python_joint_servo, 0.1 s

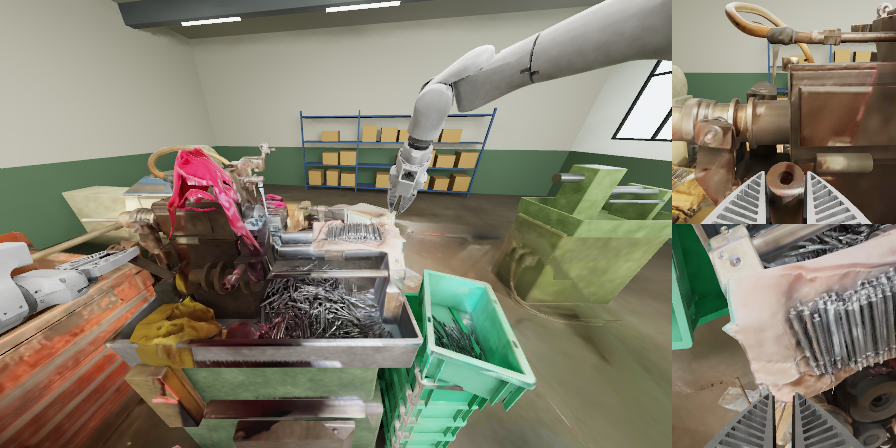R joints 93 -30 -141 -84 13 28 55, 663 -177 111, 43 -1 -90, 35 92 16, 14. L joints 102 31 -69 -125 -60 26 -23, 459 576 76, 99 0 -15, 0 -100 -1, 29. Base. Camera 57 24 359, 89 1 -45, 1 -100 0
right.servo_j([1.626, -0.520, -2.468, -1.467, 0.235, 0.491, 0.965])
right.gripper.move(0.014)
left.servo_j([1.783, 0.545, -1.201, -2.189, -1.044, 0.456, -0.405])
left.gripper.move(0.029)
base.move(0.000, 0.000, 0.000)

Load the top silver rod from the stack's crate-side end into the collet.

right.servo_j([1.586, -0.461, -2.423, -1.347, 0.178, 0.656, 0.956])
right.gripper.move(0.015)
left.gripper.move(0.000)
